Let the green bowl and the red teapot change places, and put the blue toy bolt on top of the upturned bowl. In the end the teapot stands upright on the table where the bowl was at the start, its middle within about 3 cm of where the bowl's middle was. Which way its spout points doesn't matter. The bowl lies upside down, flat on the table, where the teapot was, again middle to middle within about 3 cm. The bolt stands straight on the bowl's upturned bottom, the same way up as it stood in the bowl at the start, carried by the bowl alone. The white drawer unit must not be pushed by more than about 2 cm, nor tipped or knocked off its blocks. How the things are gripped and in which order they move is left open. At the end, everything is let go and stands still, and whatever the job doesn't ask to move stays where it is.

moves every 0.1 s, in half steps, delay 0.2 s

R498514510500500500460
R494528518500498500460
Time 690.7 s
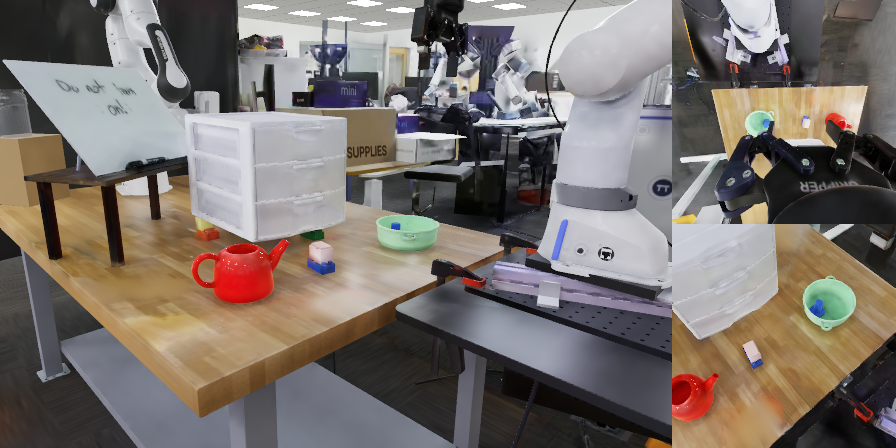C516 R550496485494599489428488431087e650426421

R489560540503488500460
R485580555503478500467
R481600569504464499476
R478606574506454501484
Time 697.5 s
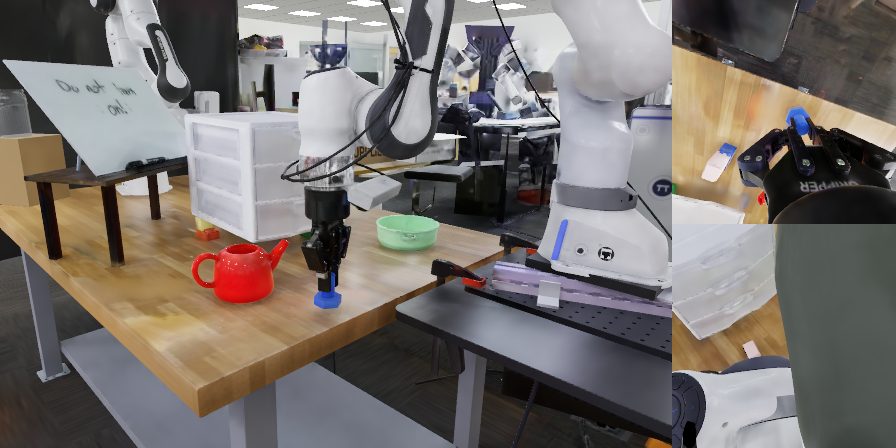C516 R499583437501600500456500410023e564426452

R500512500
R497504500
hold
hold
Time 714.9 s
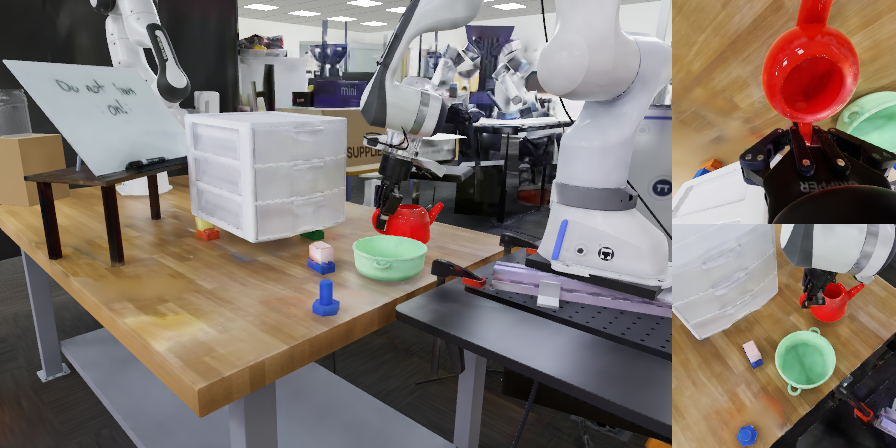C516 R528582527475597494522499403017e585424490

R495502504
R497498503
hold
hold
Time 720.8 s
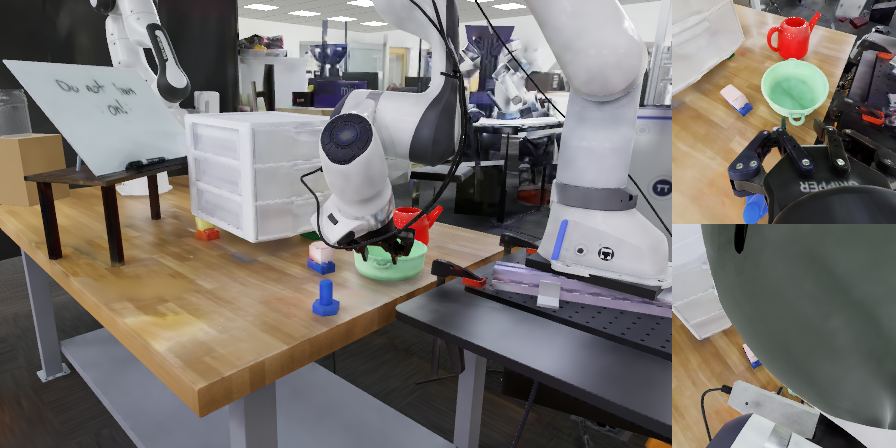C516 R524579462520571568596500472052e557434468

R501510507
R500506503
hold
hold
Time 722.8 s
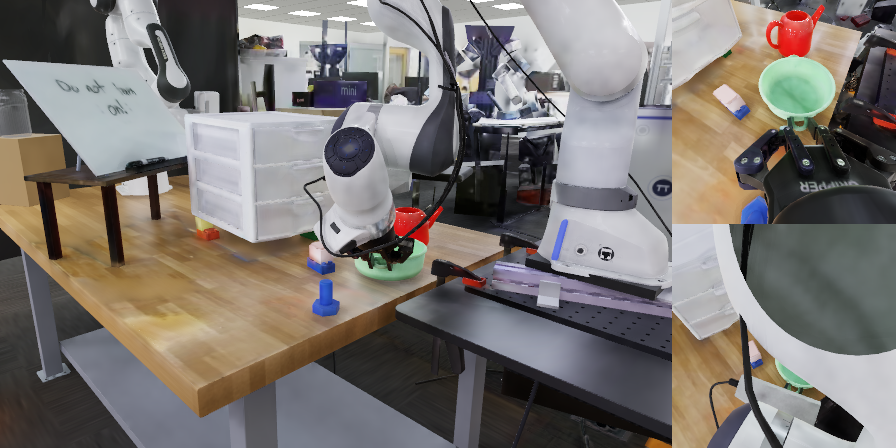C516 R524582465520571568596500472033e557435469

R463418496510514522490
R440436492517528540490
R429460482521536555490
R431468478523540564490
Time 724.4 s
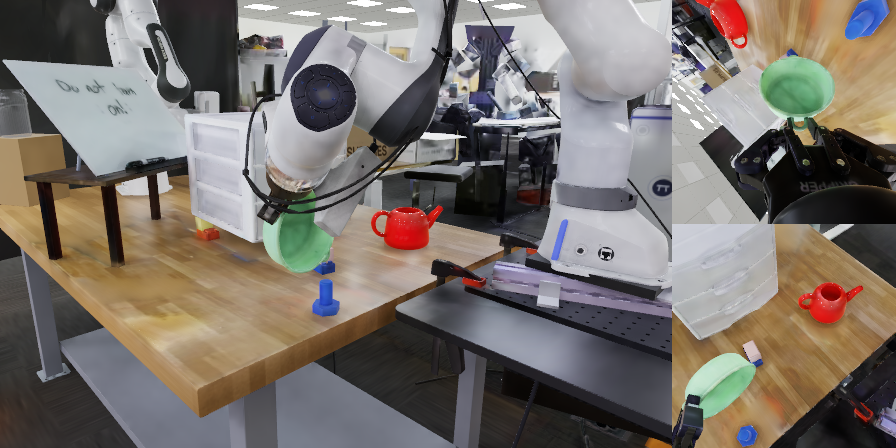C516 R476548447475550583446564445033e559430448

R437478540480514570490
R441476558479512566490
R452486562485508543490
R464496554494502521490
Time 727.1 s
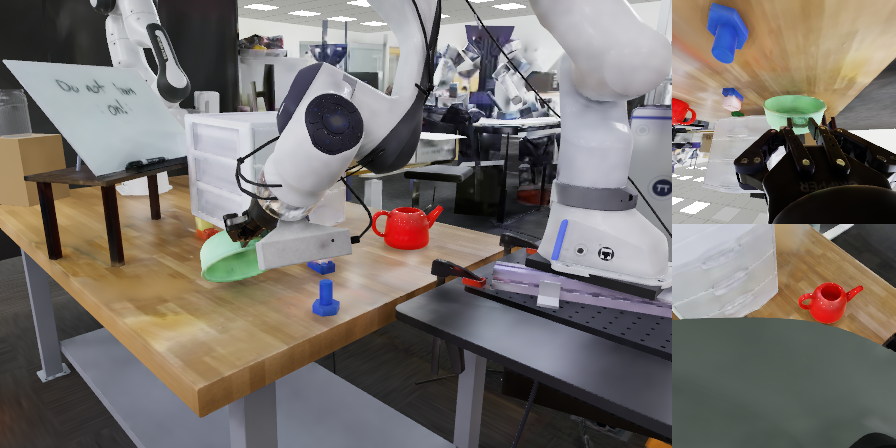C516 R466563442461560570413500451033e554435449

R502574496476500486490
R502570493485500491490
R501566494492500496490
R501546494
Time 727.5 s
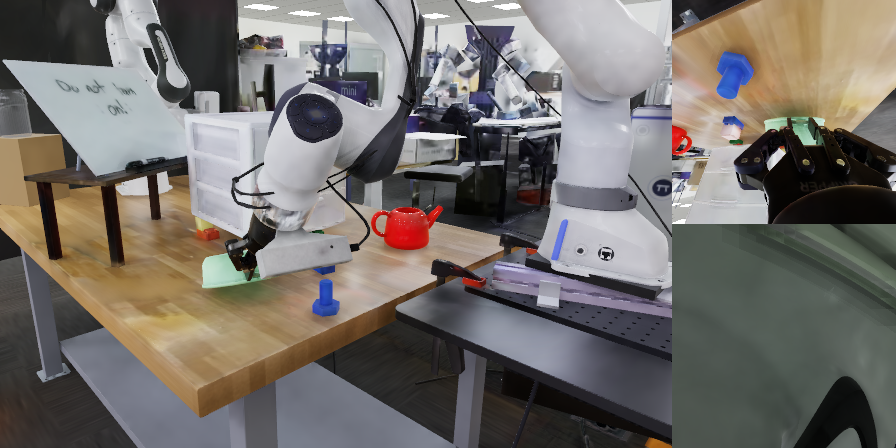C516 R468578439469577555413500451033e550439456

R499532496
R497518497
R499516498
R499512498
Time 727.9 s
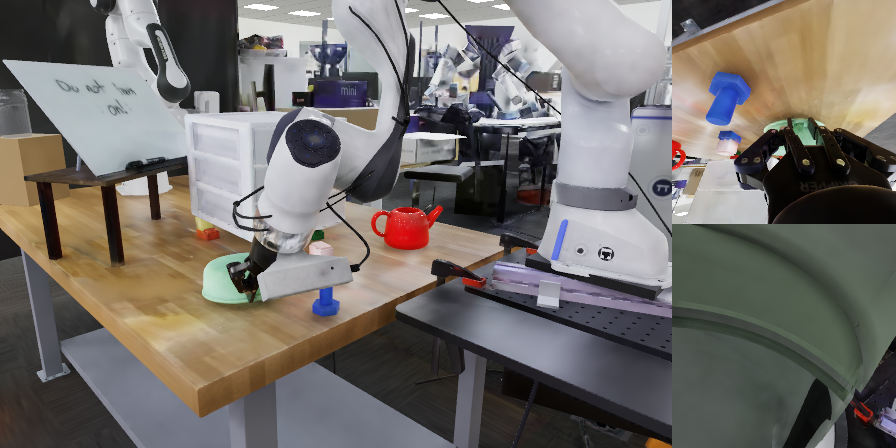C516 R469587438471580553413500451033e546445457

R499506498
R499504498
R499504498
R500504500
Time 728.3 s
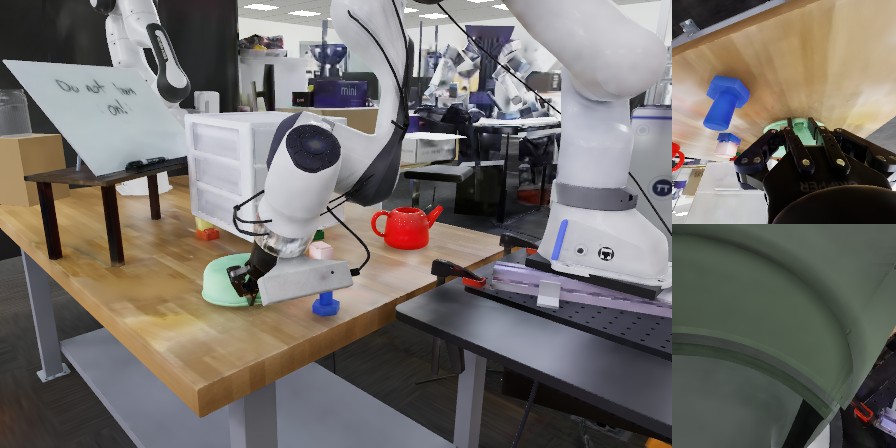C516 R469589438471580553413500451032e545446457

hold
hold
R500502500500500500520
R500502500500500500520
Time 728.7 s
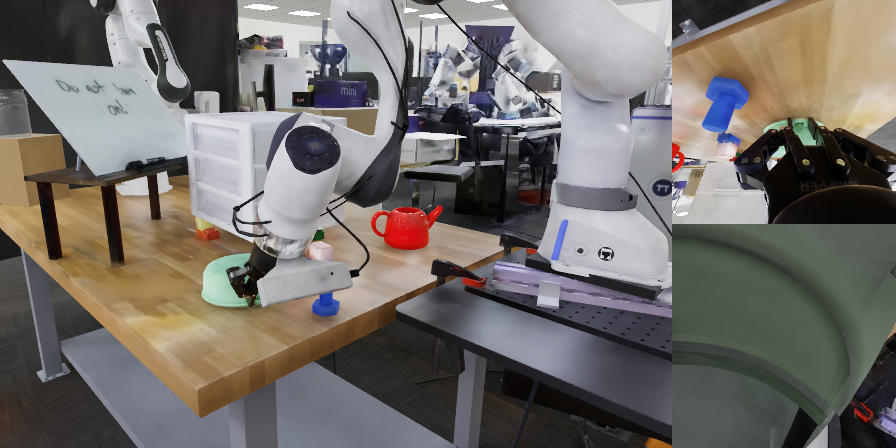C516 R469589438471580553413500451032e545446457

R500500500500500500520
R498498501500500500513
R500498500500500500505
hold
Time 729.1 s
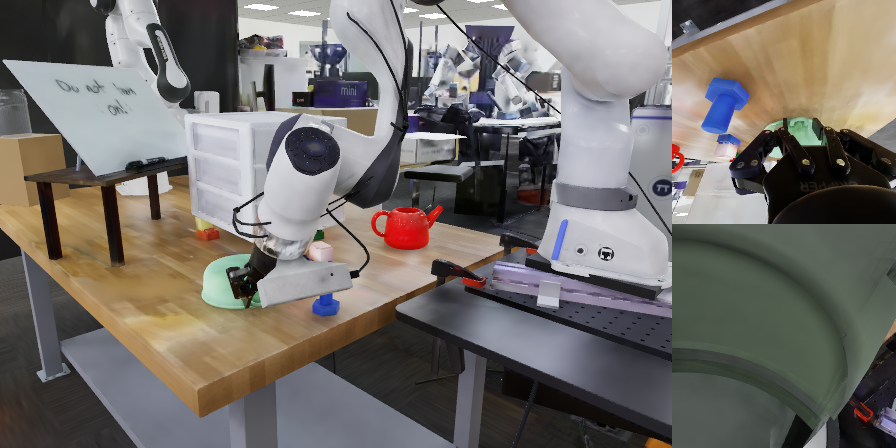C516 R469589438471580553413500451050e545447457

hold
hold
R503482495500500500490
R508464488500500500490
R522438480492504496492
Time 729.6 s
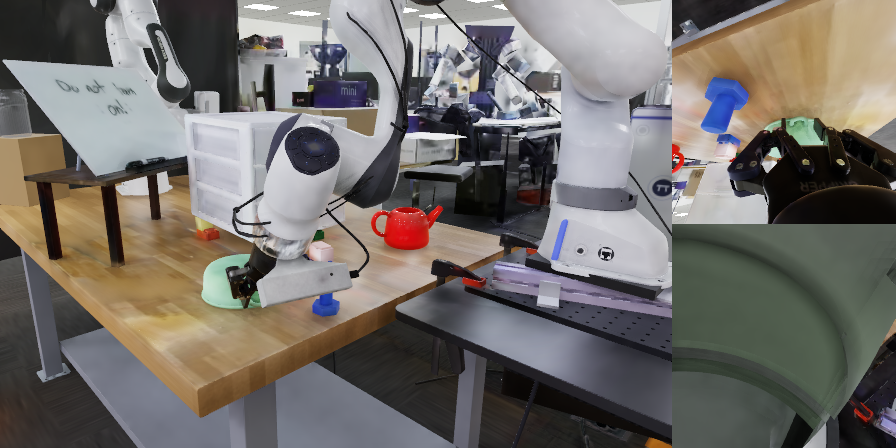C516 R469589438471580553413500451052e545447457

R533426481485508491500
R555430495467514485500
R575444507451520480500
R584454515444520478500
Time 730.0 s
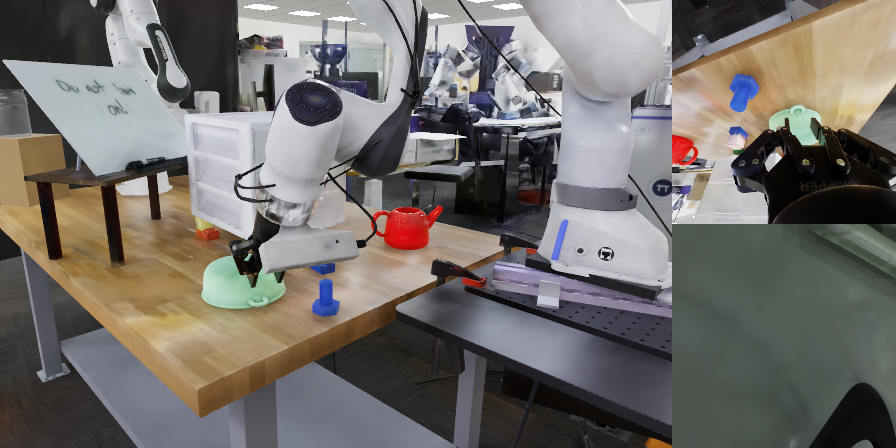C516 R473577434476585547411499455042e553436458

R581452514447520479500
R571456502457516481500
R562460501465512485500
R548480502480508491500
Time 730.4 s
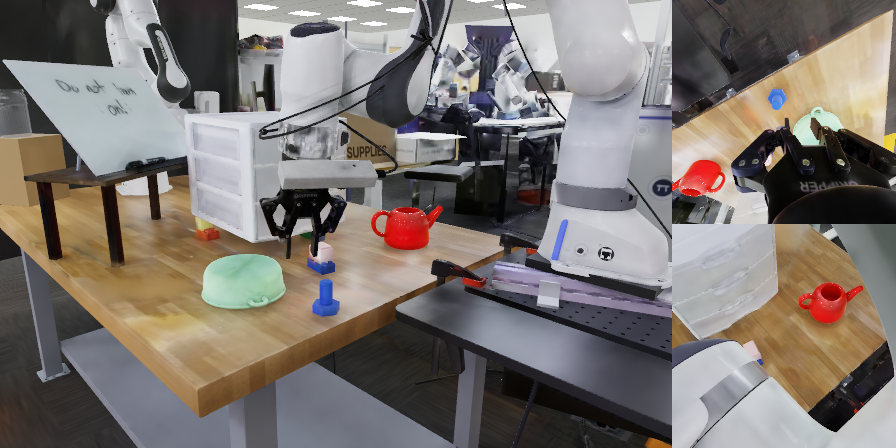C516 R489567436494599514404498470042e569424468

R538498503488504494500
R517518496
R504528499
R497522500
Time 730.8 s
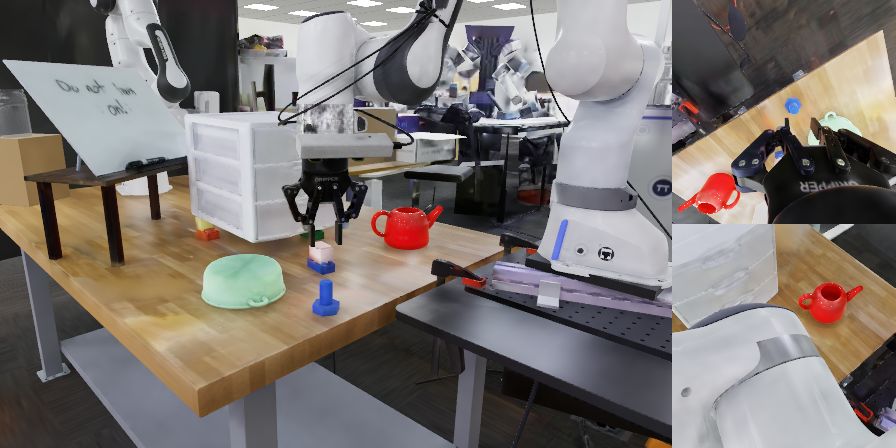C516 R498564437500600500403500476042e578420470

R496510498
R496498501
hold
hold
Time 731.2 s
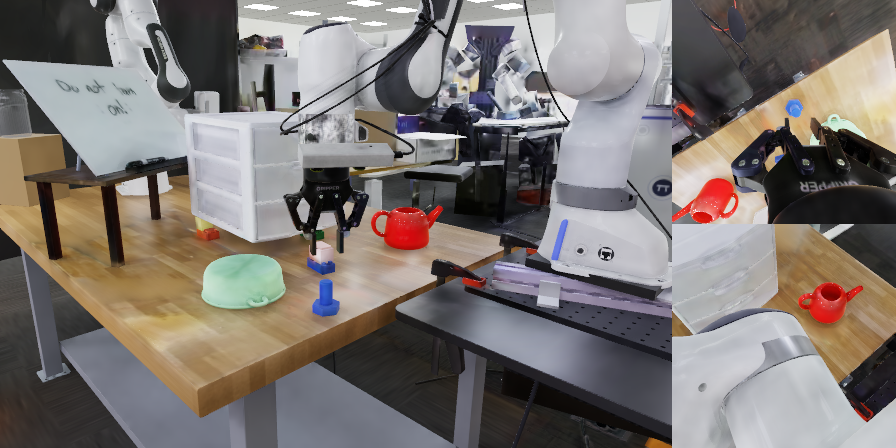C516 R498567437500600499403500476042e575421472

hold
R500514500
R500528500
R499556496
R497572497
R496568498
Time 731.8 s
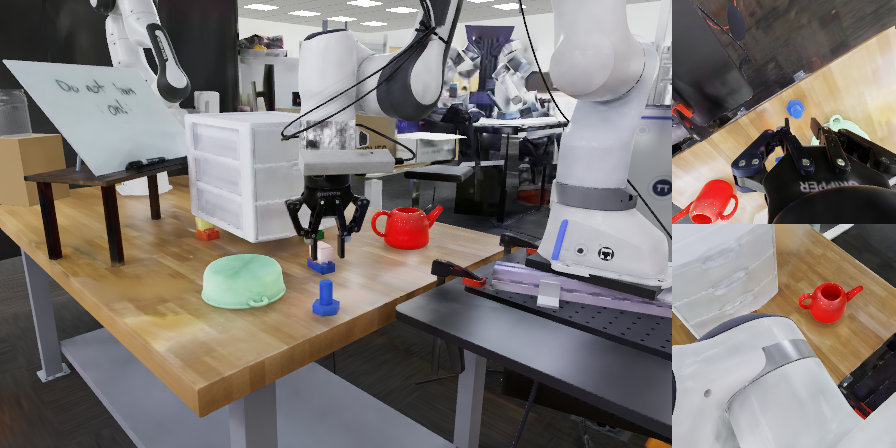C516 R499571437501600500403500476042e573423472

R494554499
R494534502
R499528498
R497514500
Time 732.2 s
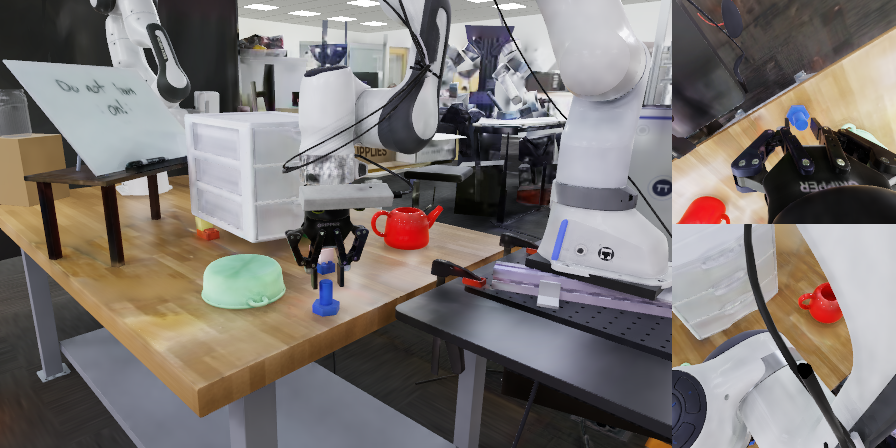C516 R499583437501600500403501476042e563430474

R497506500
hold
hold
hold
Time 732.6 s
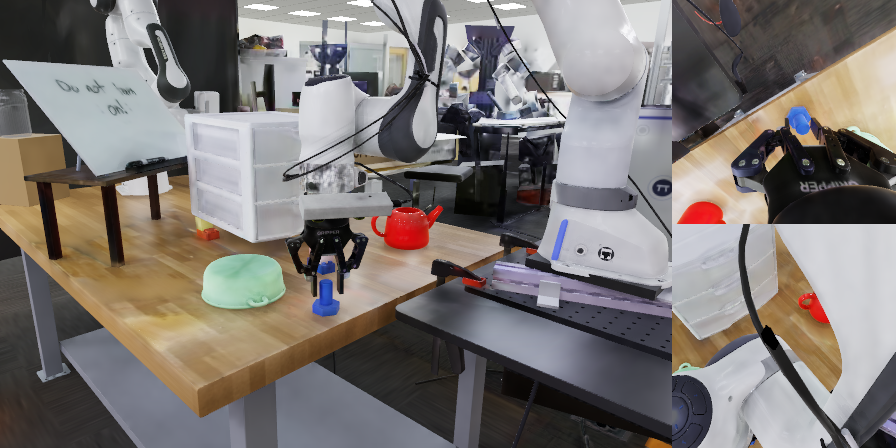C516 R498585437500600500403500476042e561432474

R499502498500500500460
R499502498500500500460
R500502500500500500461
R500500500500500500470
R500500500500500500477
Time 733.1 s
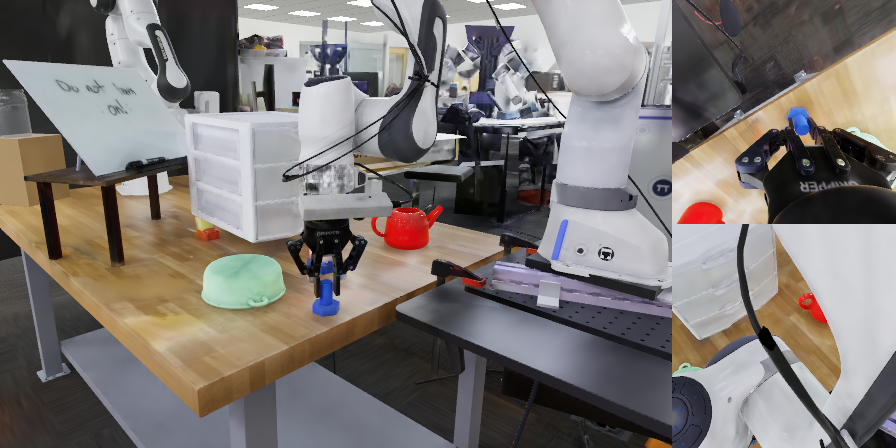C516 R498586437500600500403500476026e561432474

R500500500500500500477
R500500500500500500477
hold
R500484500
R500468500
R495430504
R491406508502502499490
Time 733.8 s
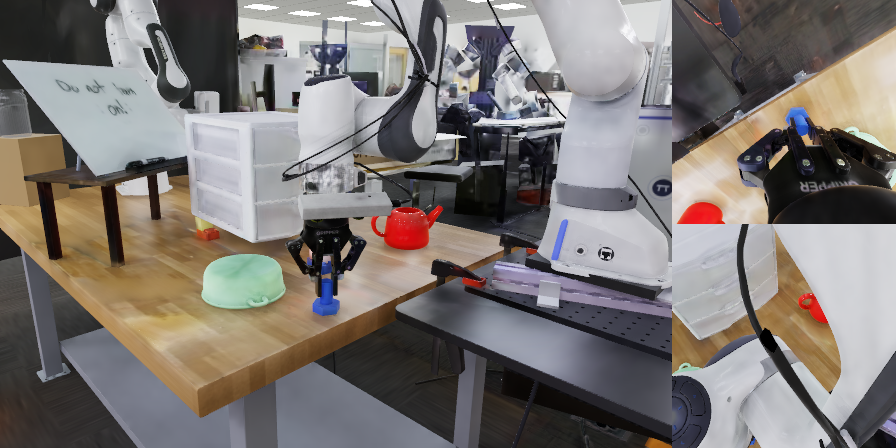C516 R498585436500600499403500476023e561432474

R468390521502508499490
R449390529500512497490
R419418540499512498490
R404446547499510498490
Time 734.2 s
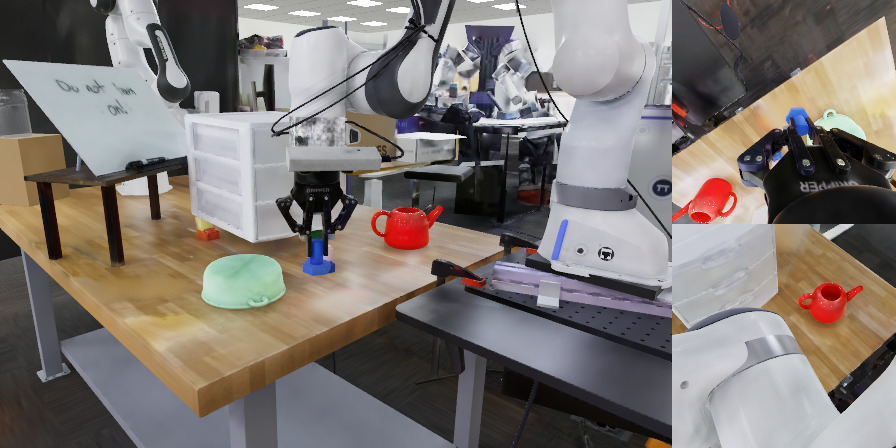C516 R492565440499600501402499480023e573423471

R394488550499512498490
R387508555499512498490
R403528542500508497490
R424536533500504497490
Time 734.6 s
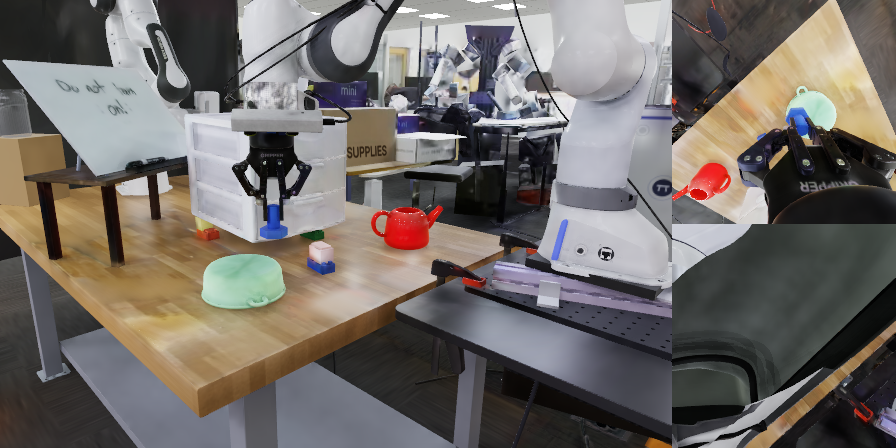C516 R472556450499600500401499490023e570426474

R460538514
R484536505
R502518499
hold
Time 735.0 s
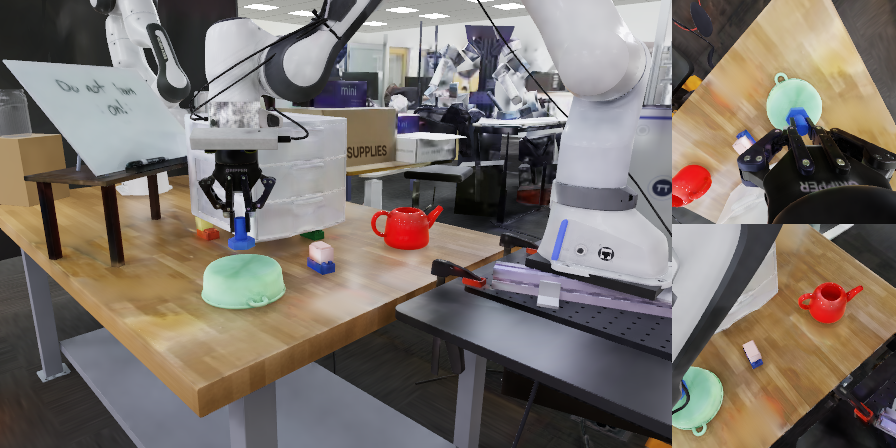C516 R459564456501600500400501493023e558437479

R499494498
R500496500
hold
hold
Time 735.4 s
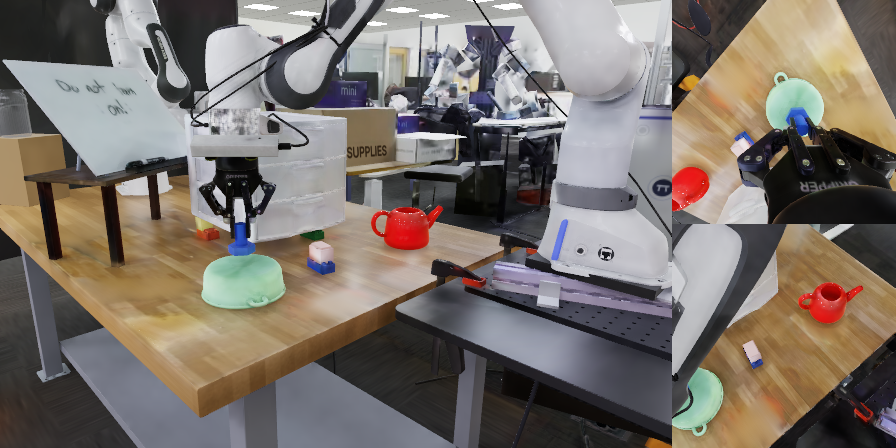C516 R459566456501600500400501493023e557438479

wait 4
R501512502
R501524504
R500528503
R496526501
R496516501
R496514501
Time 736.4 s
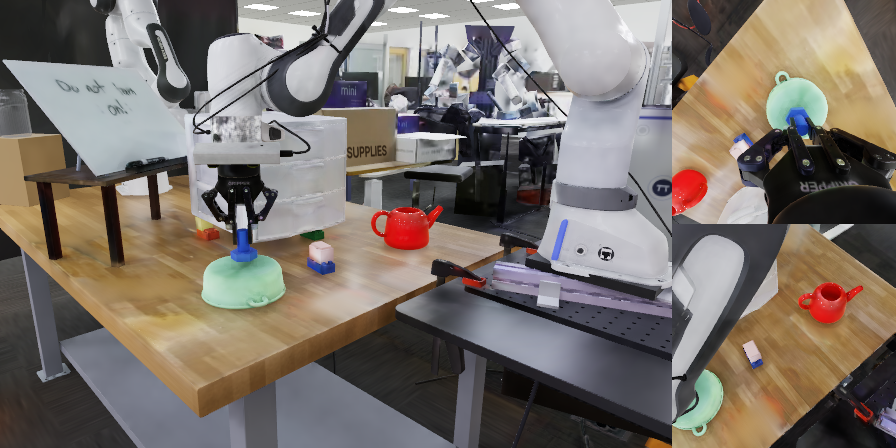C516 R459569457501600499400501492023e556439480

R496510501
R496506501
R496504501
R496504501
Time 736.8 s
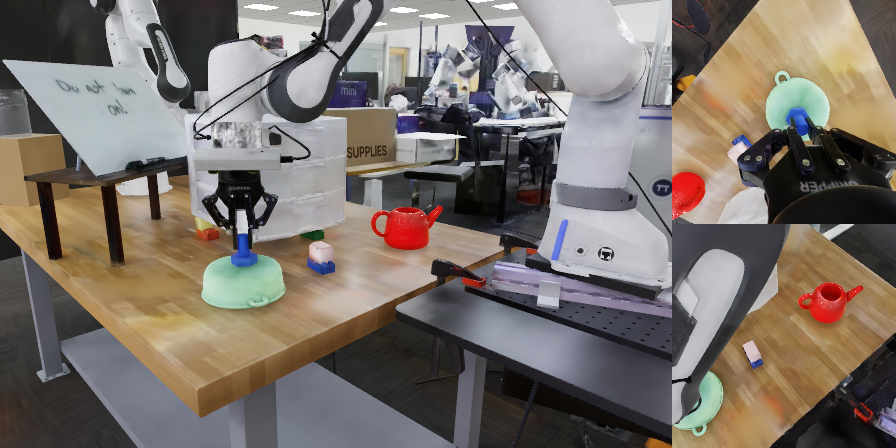C516 R459571457501600500400501492023e555440480

R497504500
hold
hold
hold
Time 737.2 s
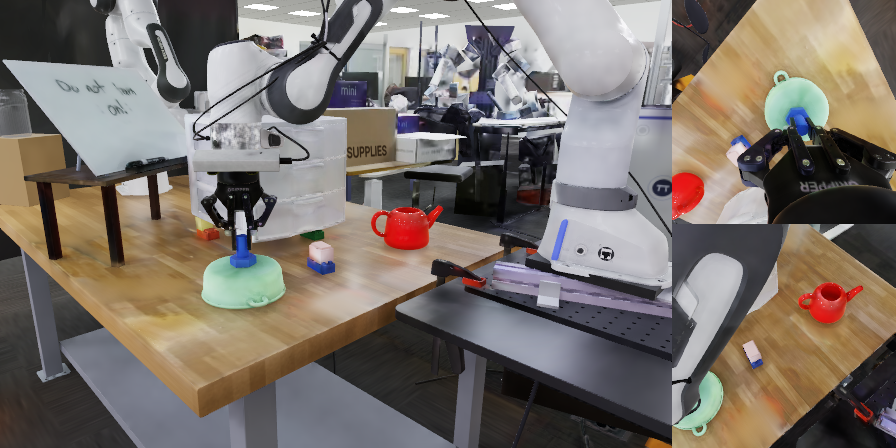C516 R459572457501600500400501493023e555440480

R500500500500500500519
R500500500500500500519
R500500500500500500519
R500500500500500500511
hold
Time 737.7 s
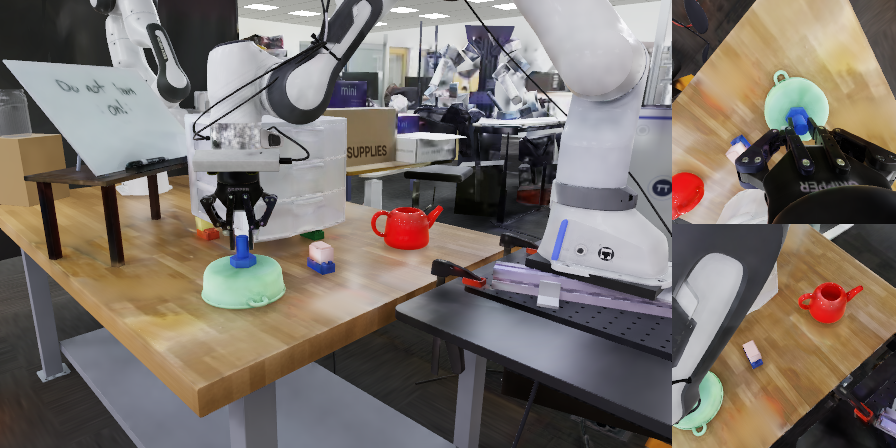C516 R459572457501600500400501493034e555440480

hold
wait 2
R500484500
R500470500
R503438497
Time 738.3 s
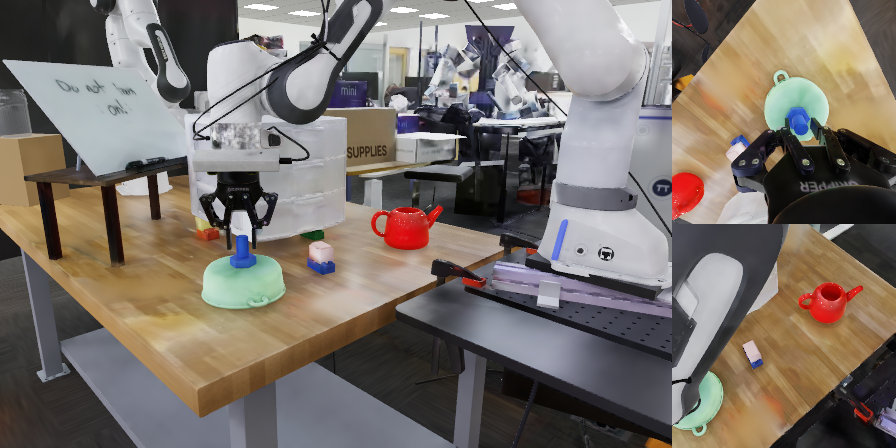C516 R459572457501600500400501493041e555440480

R506418498
R507410499
R507414499
R506440498
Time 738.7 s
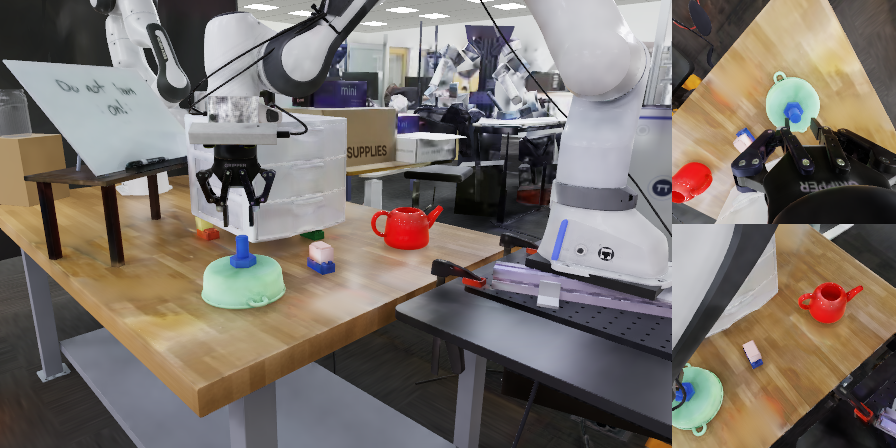C516 R458558457500600500400500493041e560434477

R504458499
R504484499
R504494499
R504498499
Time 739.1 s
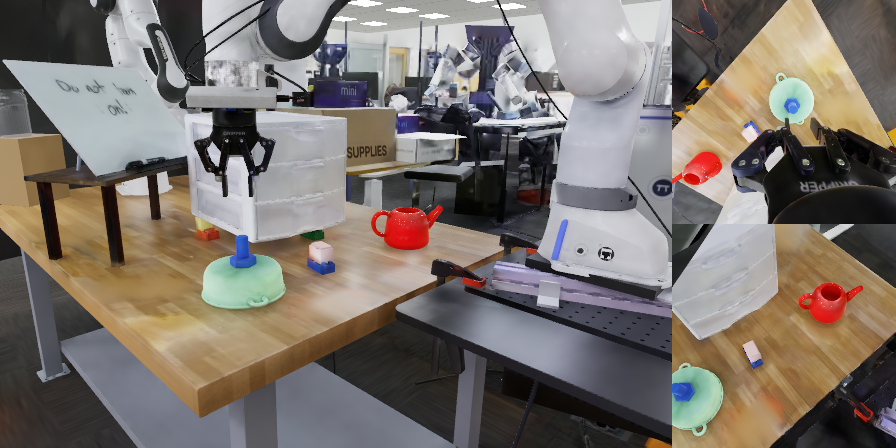C516 R458547457500600500400500493041e565429475

R504498499
hold
hold
hold
hold
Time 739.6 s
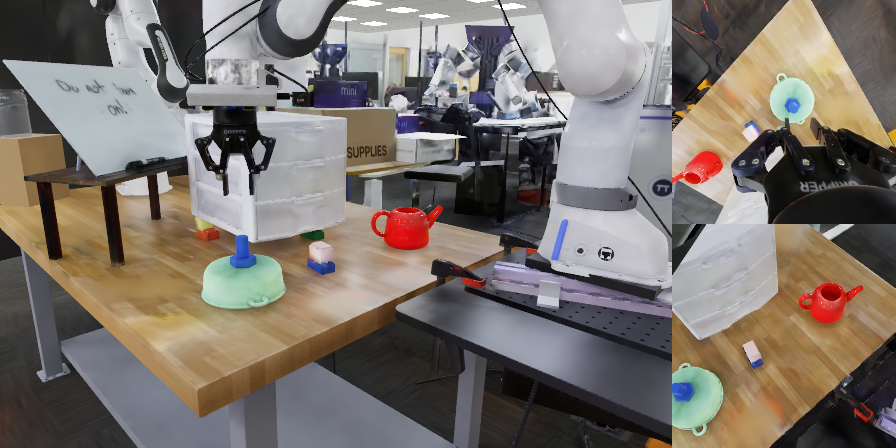C516 R459547457501600500400501493041e565429475

hold
hold
hold
hold
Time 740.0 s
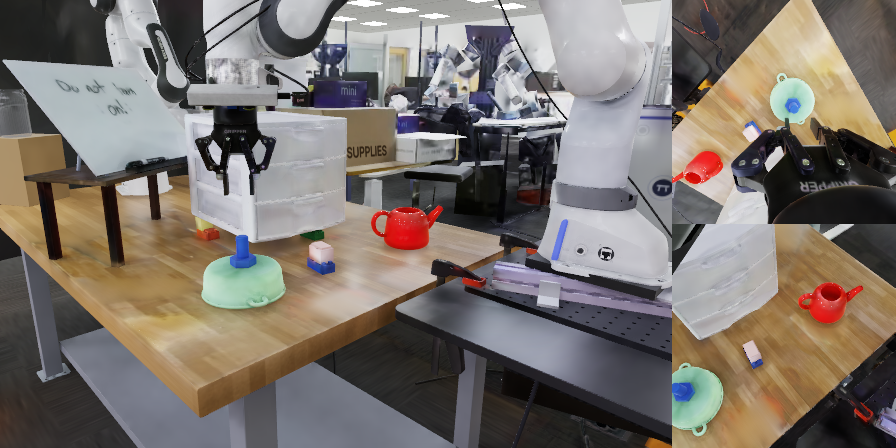C516 R459546457501600500400501493041e565429475

hold
hold
hold
hold
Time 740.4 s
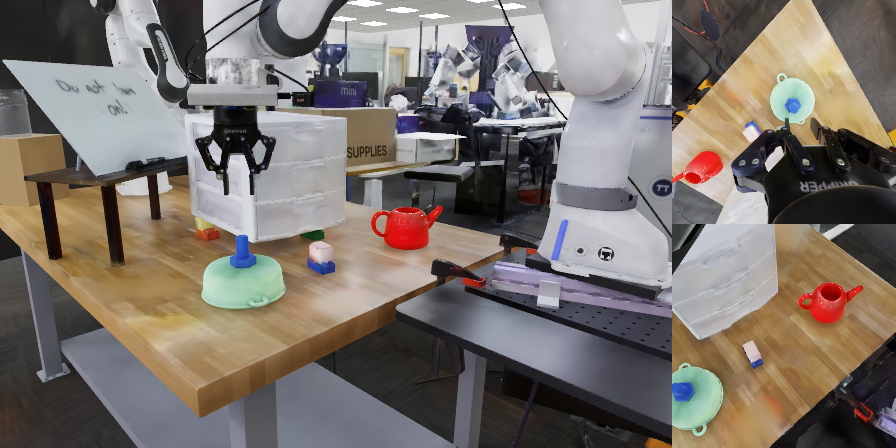C516 R459546457501600500400501493041e565429475

hold
hold
hold
hold
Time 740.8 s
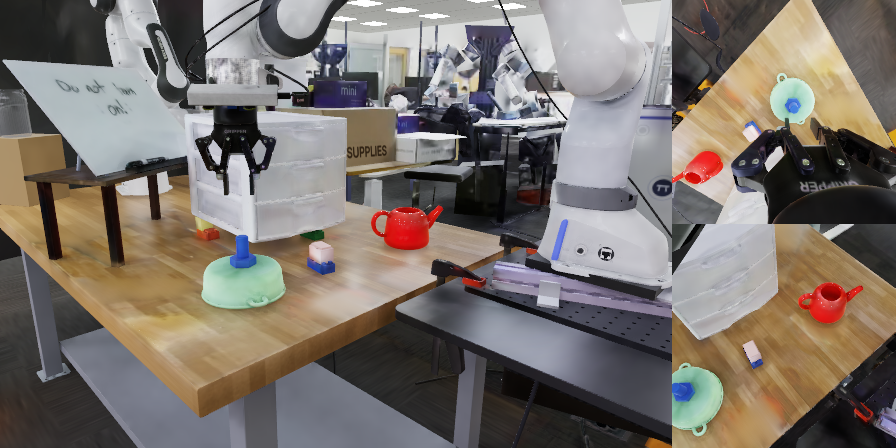C516 R459546457501600500400501493041e565429475

done
